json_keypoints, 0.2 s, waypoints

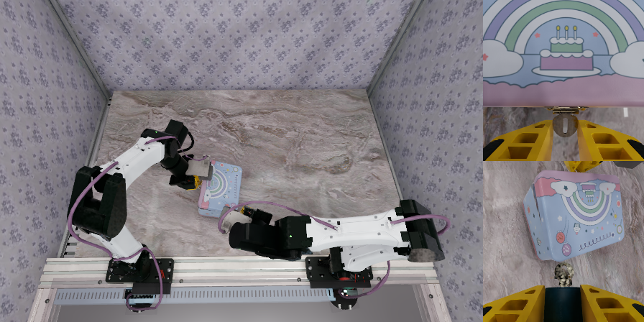R 113 -7 167, 61 41 -68, 79 -38 48, 24. L 264 145 94, -7 -39 -92, -99 11 3, 17. Camera -160 -1 958, 50 -1 -86, -1 -100 0
{"right": {"points": [40.5, -55.9, 248.5, 95.9, 1.3, 156.1, 131.0, -15.5, 177.3]}, "left": {"points": [272.6, 192.1, 204.3, 245.2, 147.0, 94.9, 282.4, 142.9, 93.7]}}

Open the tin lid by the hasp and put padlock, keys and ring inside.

{"right": {"points": [40.5, -55.9, 248.5, 100.3, -0.8, 158.8, 126.6, -13.4, 174.7]}, "left": {"points": [260.1, 148.8, 274.2, 239.7, 121.9, 157.7, 274.6, 119.0, 157.5]}}
